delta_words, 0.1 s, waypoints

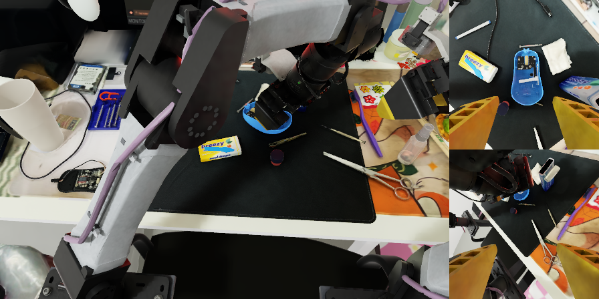R 253 371 339, -58 79 19, 73 41 55, 88. L 92 461 423, -26 93 25, 72 1 69, 81. Camera 544, -3 81 58, 100 4 0

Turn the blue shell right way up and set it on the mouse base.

R right 1 near 1 tipaway 0 close 1 L left 1 down 16 away 5 tipaway 0 close 5
